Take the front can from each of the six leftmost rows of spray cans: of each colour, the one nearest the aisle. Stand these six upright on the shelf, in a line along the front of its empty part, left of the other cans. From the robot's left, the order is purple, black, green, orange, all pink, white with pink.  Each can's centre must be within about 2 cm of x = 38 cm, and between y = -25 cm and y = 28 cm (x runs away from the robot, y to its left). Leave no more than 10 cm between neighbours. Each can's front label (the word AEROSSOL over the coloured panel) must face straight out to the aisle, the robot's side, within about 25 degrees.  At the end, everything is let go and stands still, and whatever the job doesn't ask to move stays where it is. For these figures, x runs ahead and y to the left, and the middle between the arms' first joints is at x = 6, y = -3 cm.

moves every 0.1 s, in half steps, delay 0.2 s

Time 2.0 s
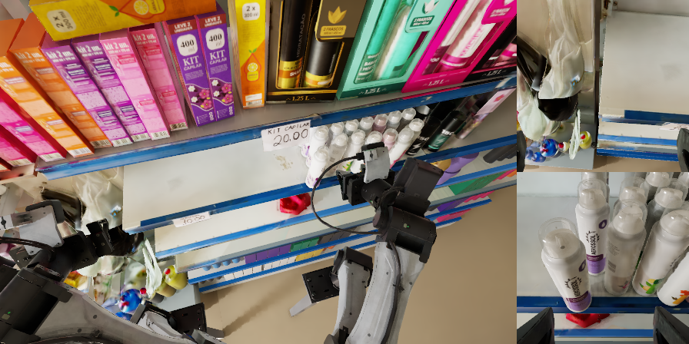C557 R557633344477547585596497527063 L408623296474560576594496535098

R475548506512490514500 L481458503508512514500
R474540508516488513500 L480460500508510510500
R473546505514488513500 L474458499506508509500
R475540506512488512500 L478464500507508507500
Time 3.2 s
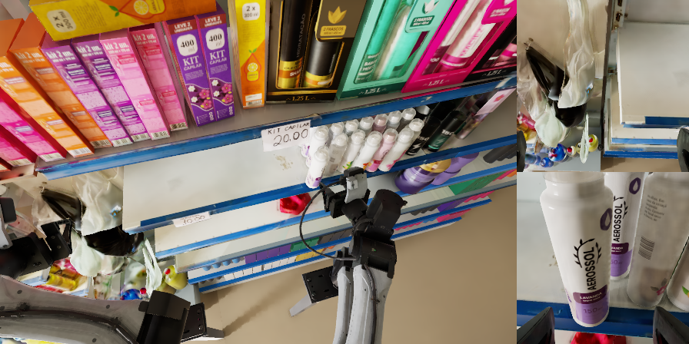C557 R551652347466529590594499535063 L395615294477559578595497530098

R496500501504498503500 L491474503507504505500
R496498501 L497478504507504505500
R496496501 L501478504507504505500
R496494501 L503478505507504505500
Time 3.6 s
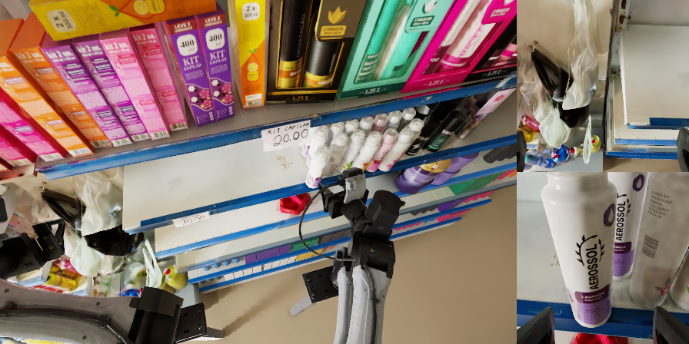C557 R550653347466528590593500536063 L393614293477559578595498530098

R496496499 L503478505507504505500
R496496499 L503480505505504505500
R496496499 L501484504505504505500
R496496499 L502492502
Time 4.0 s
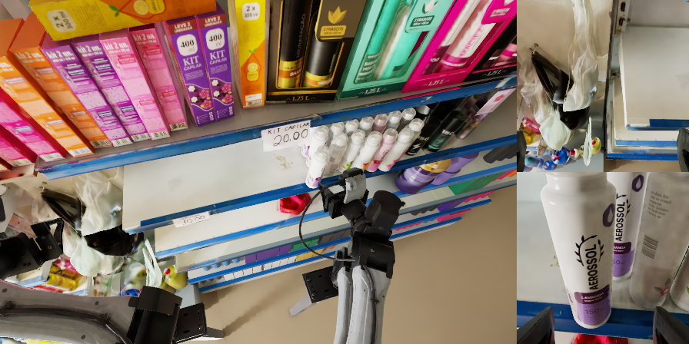C557 R550652347466528590594500535063 L393613293477557579596498529098

R496498499
hold
hold
hold
